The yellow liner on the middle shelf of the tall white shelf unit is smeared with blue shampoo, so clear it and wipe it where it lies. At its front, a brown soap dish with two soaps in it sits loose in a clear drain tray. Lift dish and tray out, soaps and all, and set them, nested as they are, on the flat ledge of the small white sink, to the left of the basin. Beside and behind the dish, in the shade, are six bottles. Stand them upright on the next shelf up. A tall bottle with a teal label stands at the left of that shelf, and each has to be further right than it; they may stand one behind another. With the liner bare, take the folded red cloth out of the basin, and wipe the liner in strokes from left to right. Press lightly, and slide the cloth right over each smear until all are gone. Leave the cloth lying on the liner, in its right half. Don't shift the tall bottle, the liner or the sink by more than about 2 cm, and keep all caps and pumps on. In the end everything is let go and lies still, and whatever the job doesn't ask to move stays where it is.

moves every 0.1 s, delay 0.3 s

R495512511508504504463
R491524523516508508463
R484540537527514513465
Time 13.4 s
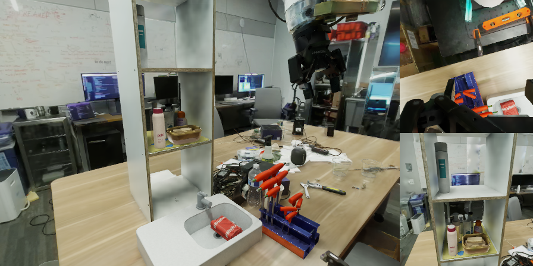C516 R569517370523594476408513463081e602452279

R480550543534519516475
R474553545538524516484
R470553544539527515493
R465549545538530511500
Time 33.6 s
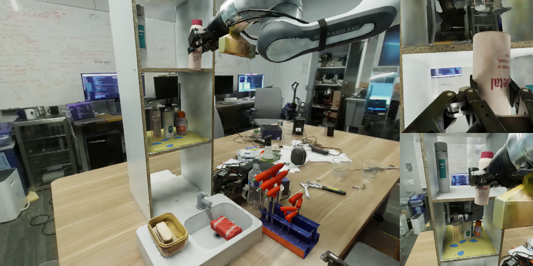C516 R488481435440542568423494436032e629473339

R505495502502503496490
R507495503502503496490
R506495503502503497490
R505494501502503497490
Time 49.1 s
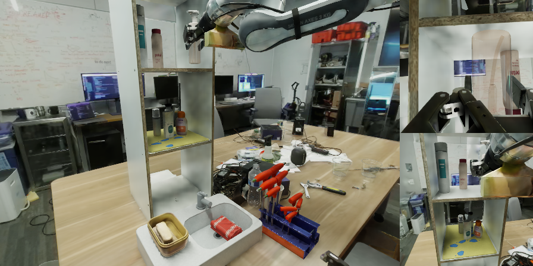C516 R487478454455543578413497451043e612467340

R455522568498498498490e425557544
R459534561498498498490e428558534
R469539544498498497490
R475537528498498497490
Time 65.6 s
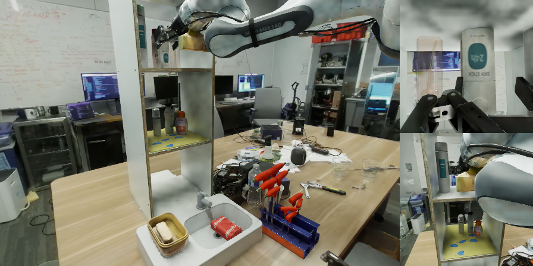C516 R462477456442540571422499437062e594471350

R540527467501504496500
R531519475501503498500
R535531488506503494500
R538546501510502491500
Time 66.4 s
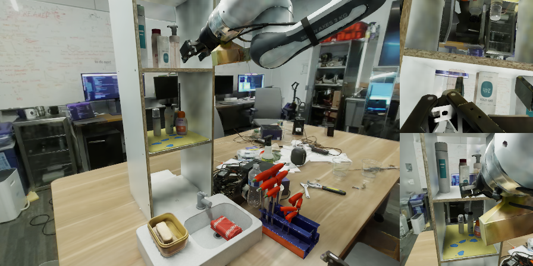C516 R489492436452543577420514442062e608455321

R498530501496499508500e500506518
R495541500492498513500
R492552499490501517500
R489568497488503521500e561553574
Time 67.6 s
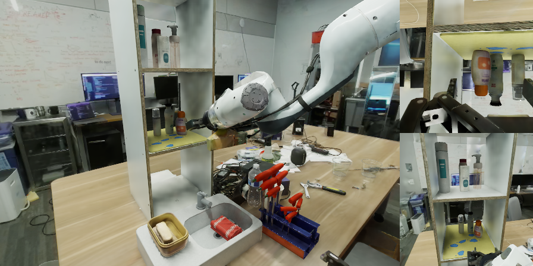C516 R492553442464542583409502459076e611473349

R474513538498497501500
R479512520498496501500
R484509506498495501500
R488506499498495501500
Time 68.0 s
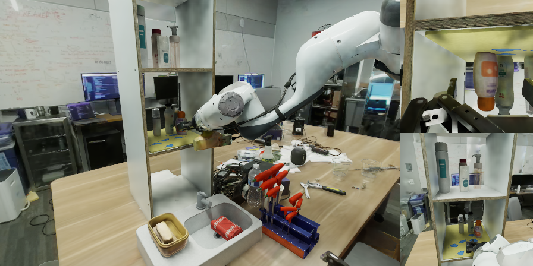C516 R485557458467541585407502463076e603483360

R489504497498495501500
R490503496498496500500
R492503497499497500500
R494503498
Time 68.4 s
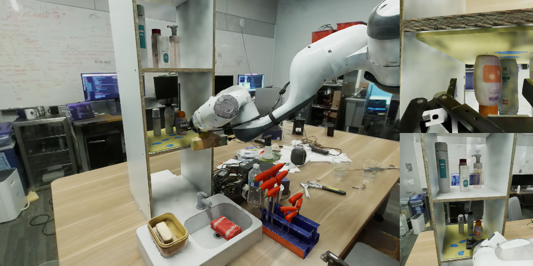C516 R483559462466541585407501463076e602488363

R497502499
hold
hold
hold
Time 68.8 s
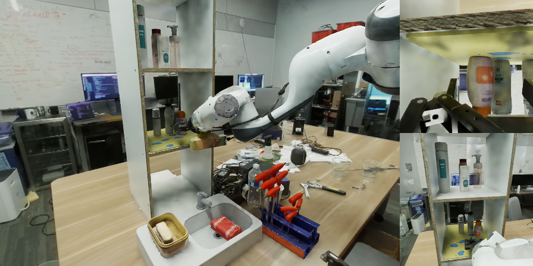C516 R481559461464542583408500460076e601489364

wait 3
R495502516
R488503532
R482505544
R477507548
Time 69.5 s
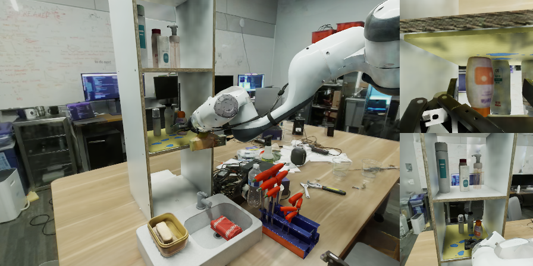C516 R480559462464542583408500460076e601490364

R476508545
R477508542
R483507530
R490506518
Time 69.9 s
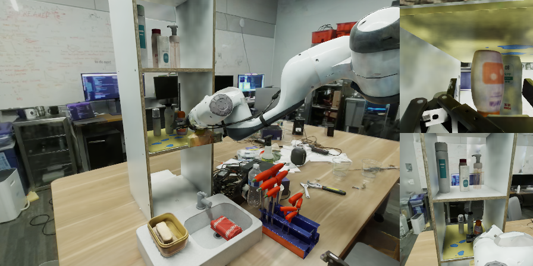C516 R477559473464541584409502460076e596495368

R495505509497500501460
R499504505497500501460
R500503503498501500460
R501503502498501500460
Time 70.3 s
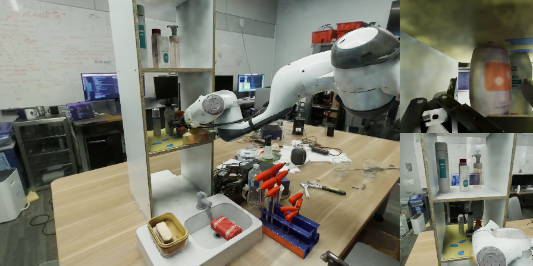C516 R473560481463541584409501459076e590503371

R500503500499501500460
R500503500499500500460
R500486500499500500460
R501470499499500500460
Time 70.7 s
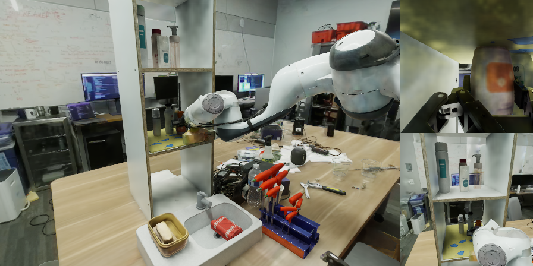C516 R472560482463542583409500459046e590504371

R509464480500500500460
R519461459
R532467436e535428463
R545476421e540417450
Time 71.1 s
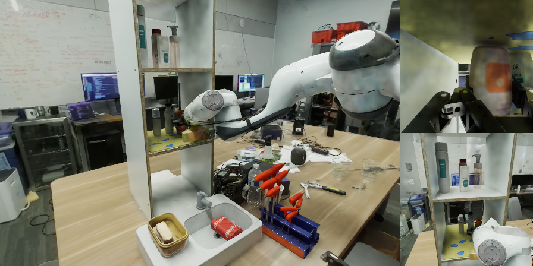C516 R472559482463544582409499460042e590504371

R555481413502504497490
R560482410503505497490
R563470418503509498490
R564460427502512499490
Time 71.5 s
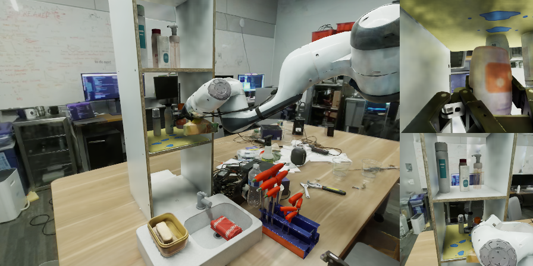C516 R474549468459544580410495457042e598491365

R559445444502511499490
R552438457501509498490
R539434474501501496490
R528435487501495495490
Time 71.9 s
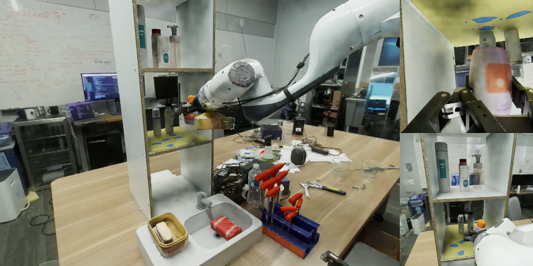C516 R486536447460544581409490460042e608472348

R516433496501491494490
R509427501502489495490
R501419501504490495490
R495415499506491494490
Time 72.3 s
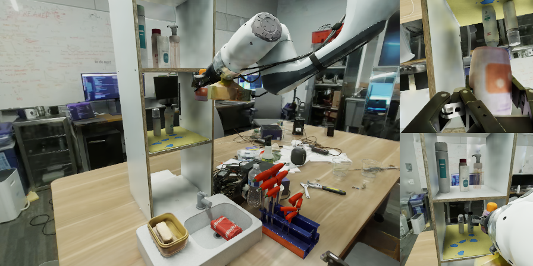C516 R496513439460544580409488460042e612458327

R492425496507495494490
R492437496507498493490
R494461496505500494490
R497480497503501495490
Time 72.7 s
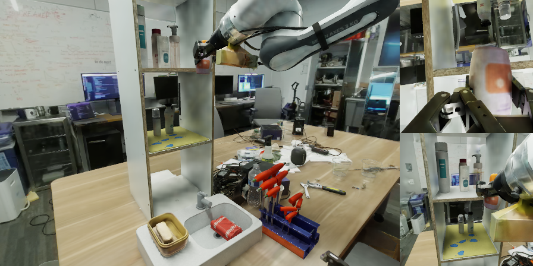C516 R496489440453544577413492451042e616458323

R500493498502501496490
R502498499502501497490
R503498499501501498490
R503498499
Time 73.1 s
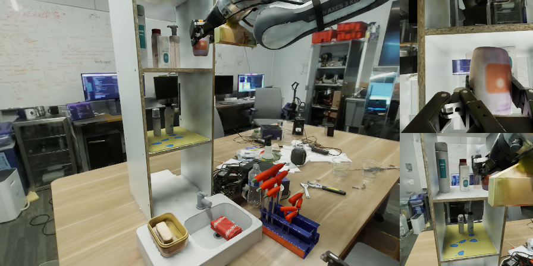C516 R493477439453542578414497449042e617459324

R503498499
R502498499
R502498499
R502499500
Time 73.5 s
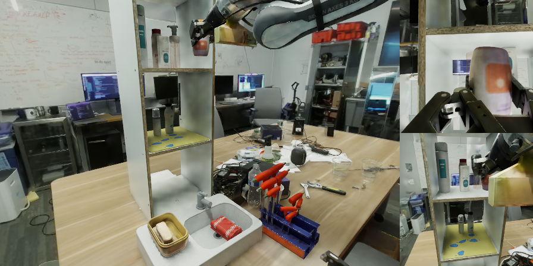C516 R494477439454543578414498450042e617459324

R502499501
R502500501
hold
hold
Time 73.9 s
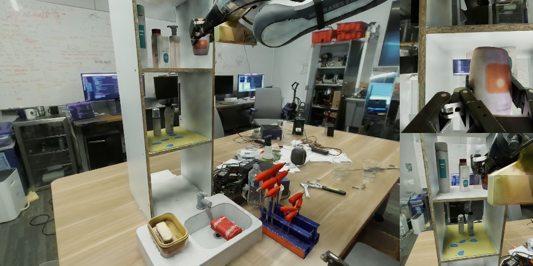C516 R494476439454543578413499450042e617459324

hold
hold
Re507507509
Re515514520
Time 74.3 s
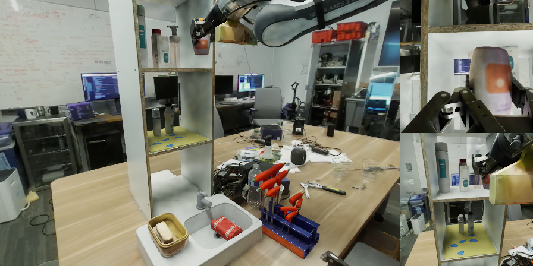C516 R494476439455542578413499450042e618459324

R499501499e522522530
R497501498e525529537
R497501499498499502490e522529536
R498502501
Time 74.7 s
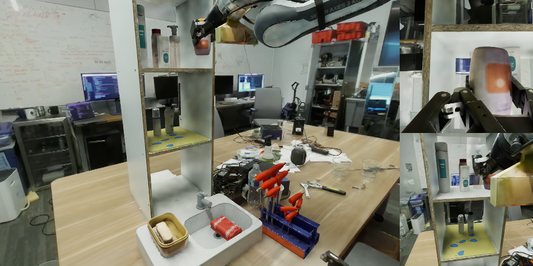C516 R495476440456542580413502451042e619460326

R498502502
R499500502
R499499501
R499498501502501498490
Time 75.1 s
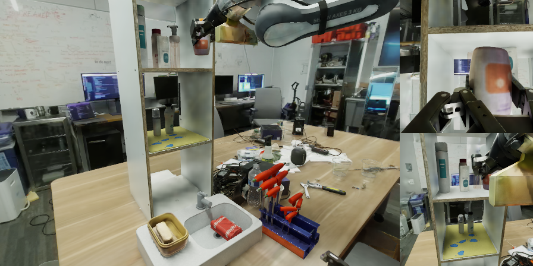C516 R494476439455543578413500450042e625467333

R499498501
R500497501
R501497501
R501498501
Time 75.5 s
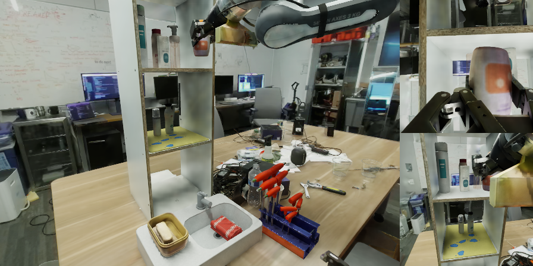C516 R494477439454543578414498449042e626469336

hold
hold
hold
R502500500
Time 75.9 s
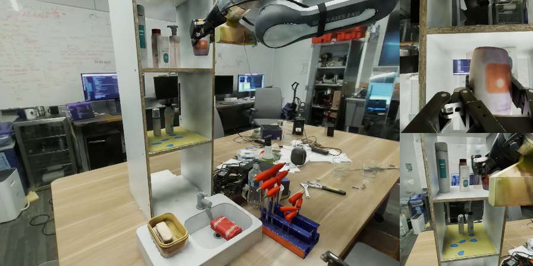C516 R494476439454542578414499450042e626469336

R502501500
R502501500
hold
hold
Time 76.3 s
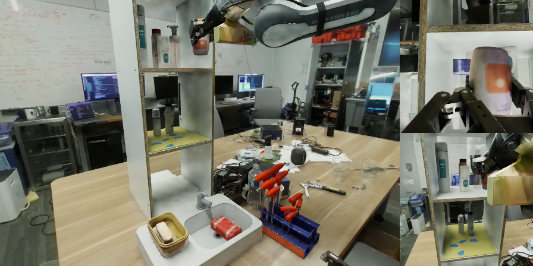C516 R494476439455542579413500450042e625468335

hold
hold
hold
R491504514
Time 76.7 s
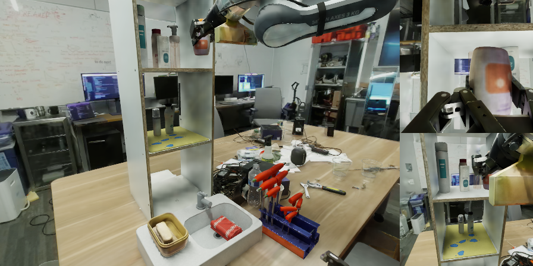C516 R494476440455542579413500450042e625468336

R482508529
R468511551
R455511566
R451510569
R451510566
R458513557502498500490
R463520550501497500490
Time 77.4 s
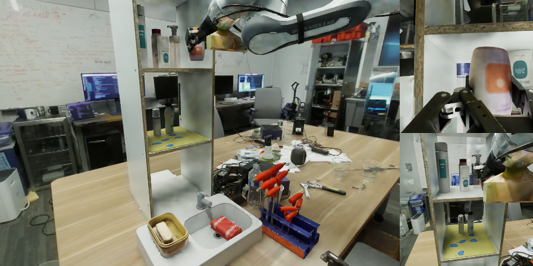C516 R488481453456544579412499452042e616470343

R471529537500497499490
R477536526500496499490
R482534515500496499490
R485528508499496499490
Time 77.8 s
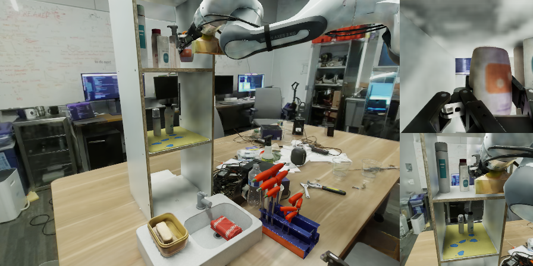C516 R480480467457542580412499453042e603474352

R486523504499496499490
R486520502499497498490
R486521501499496498526
R486522501499496498526
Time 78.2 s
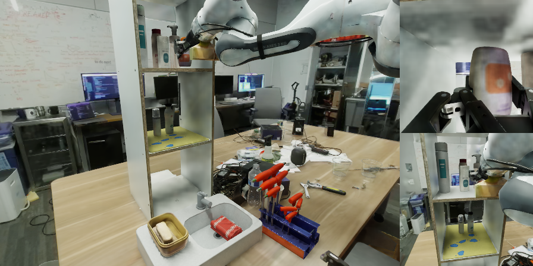C516 R478484473457541580412499453042e600479357

R488520502499497498526
R491515502499498499519
R496509502500499500511
R499503501
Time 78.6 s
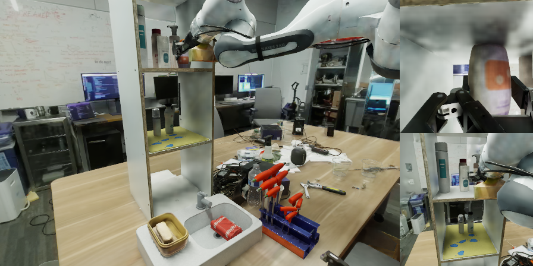C516 R476486473456542579412500452052e599480358

hold
R502498500
R502498499
R501499499
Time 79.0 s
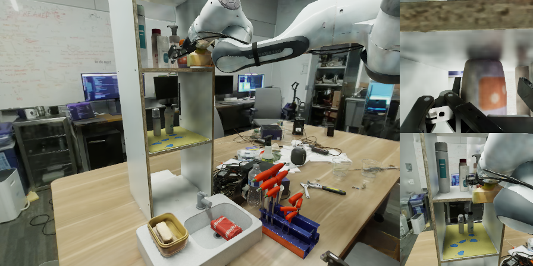C516 R474490474455542578413500450067e598482359

R501499498
R501499498
R501499498
R501499498
R501499498
R501500498
R501500499
R502501499
R506490491
R511478484
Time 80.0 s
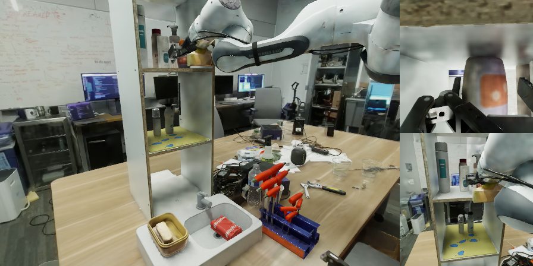C516 R474489474455542579413500450067e598482359

R524478463
R536484445
R547495428497501498500
R553504419497501497500
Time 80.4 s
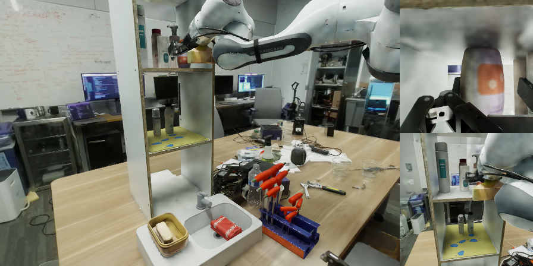C516 R474485471454540579414500450067e601480357

R548529425497499498500
R539551434497496500500
R525573453497493502500
R514580468498491504500
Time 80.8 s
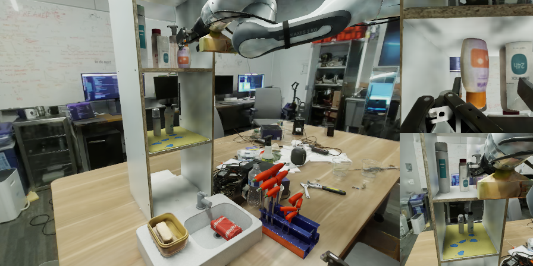C516 R485480453453540579414500449067e614471346

R505579480499492505500
R498575487500494505500
R491572491500497505500
R484570492500499504500
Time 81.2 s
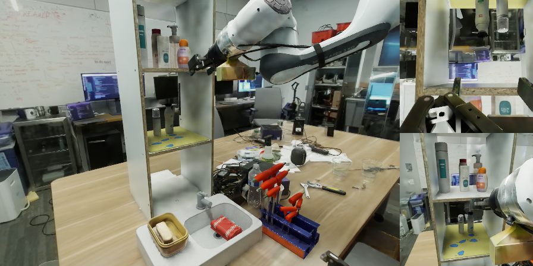C516 R494505439451543576416500445067e625469336

R475569494501503503490
R467568496501507503490
R457553512501506503492
R450539527501505503500
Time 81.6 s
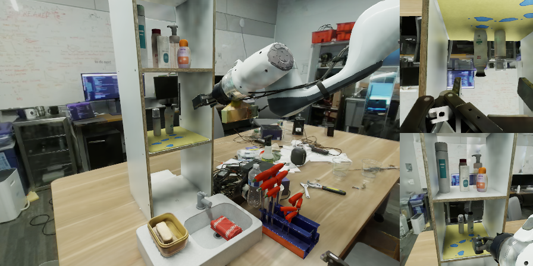C516 R496533436450544575417501444067e626475343

R448519547501503504500
R448507561501501504500
R448502568501500504500
R448503570
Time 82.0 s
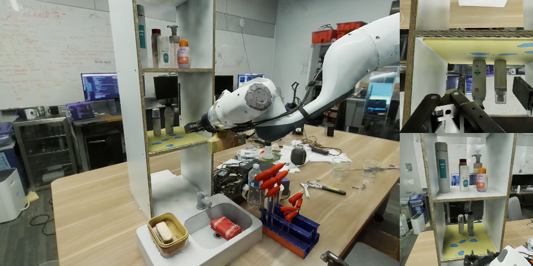C516 R488554438456545578414502450057e619484356

R450506563500498502500
R452510557499497502500
R462510538498497501500
R472510522497497501500
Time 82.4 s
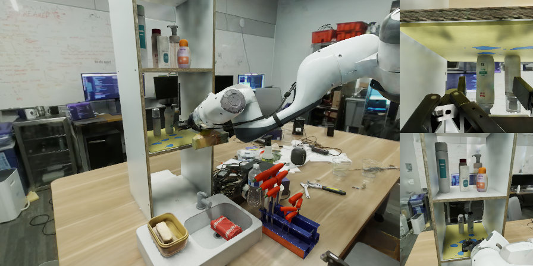C516 R478555457458542580412502453057e608494366

R481508510497497500500
R487506504497498500500
R489505501497498500500
R489505499497498500500
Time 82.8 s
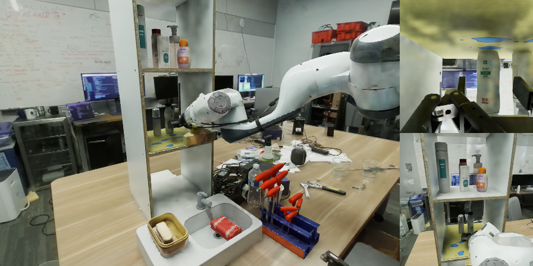C516 R470557468457541580412501452057e600503371

R490505499
R492504499
R496503500
hold
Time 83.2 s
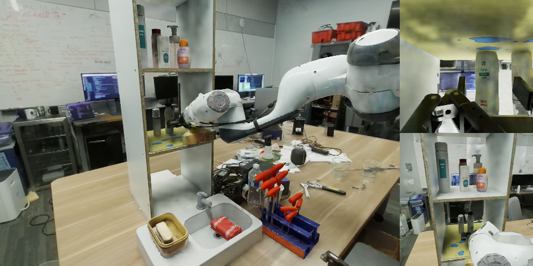C516 R469557469456542579413500451057e599504372

hold
R502499500
R502498499
R501498499
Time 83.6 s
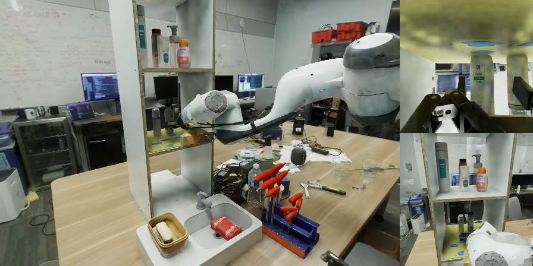C516 R467558469455543578413500450057e597506372

R501498499
R501499499
R502499499
R502499499
R502500499
R502500499
hold
R501500498
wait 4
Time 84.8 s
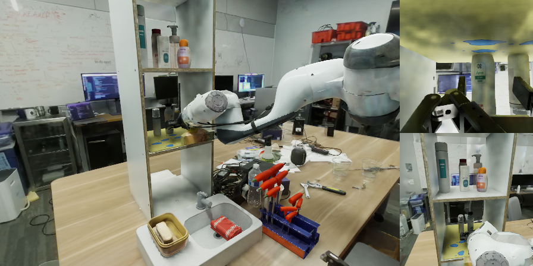C516 R467558469455543578413499450057e598506372

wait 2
R492501515501500500494
R484502529501500500494
R476504540501500500494
R469508545
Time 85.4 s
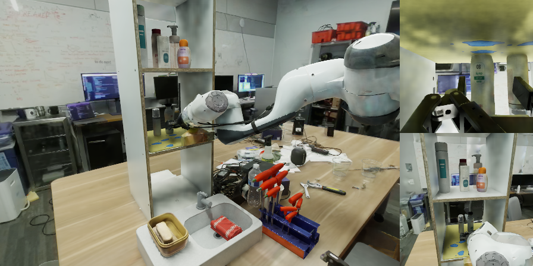C516 R467558469455543578413499450057e597507372

R467511544
R468513542
R476514531
R485514521
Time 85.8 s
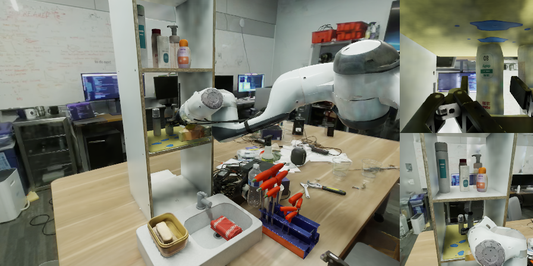C516 R464556478455542579413501450051e591510373

R491514513499500501460
R496513509499500500460
R497512507499500500460
R497512506499500500460
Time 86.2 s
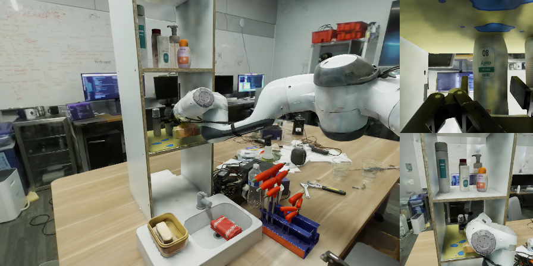C516 R458556485455542579413501450050e582517374

R497512504499500500460
R497512502499500500460
R499495500
R500479499
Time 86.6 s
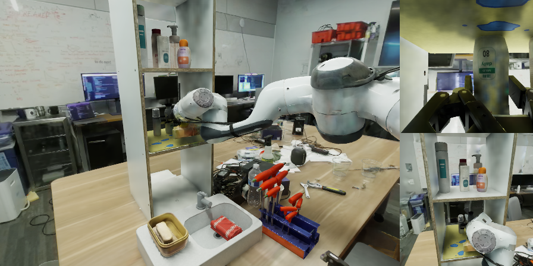C516 R457556486455542579413500450043e581519374

R512474479
R523468460
R538469440
R552471426502502498490
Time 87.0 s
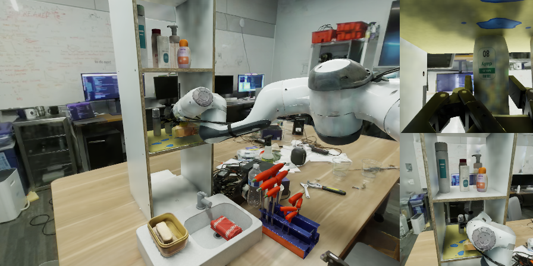C516 R456556487454543578414499450043e580518374

R561477416503503497490
R565483409503503496490
R565483407503503496490
R565481408504504496490
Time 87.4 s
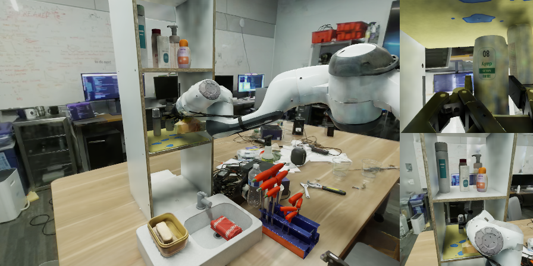C516 R460550477452543576415496448043e590511374

R562465417504505496490
R559452425504506496490
R550437442504504496490
R541429455504503496490
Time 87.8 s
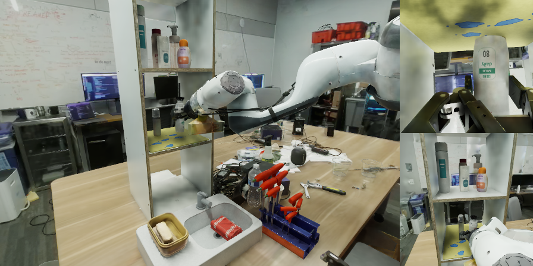C516 R475544452451545575415493448043e612495365

R528425471505499496490
R517422482505495496490
R506420488505493496490
R498417491505492496490
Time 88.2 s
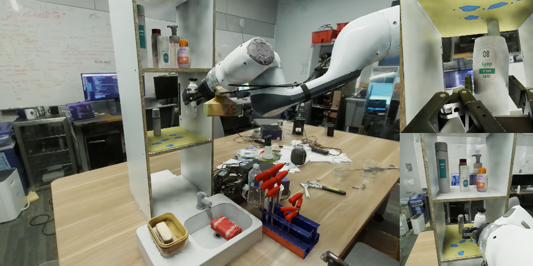C516 R486527439451544575414491450043e625483352

R487416489506493496490
R479416486507494494490
R474428484507496493490
R473440484507498492490
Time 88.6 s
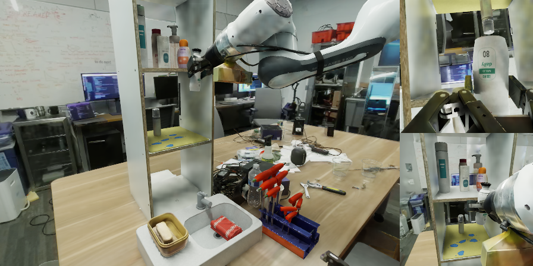C516 R490500436445543572418491443043e629476343

R480463488506500493490
R488481492505502493490
R496493495504503494490
R501497497504503495490
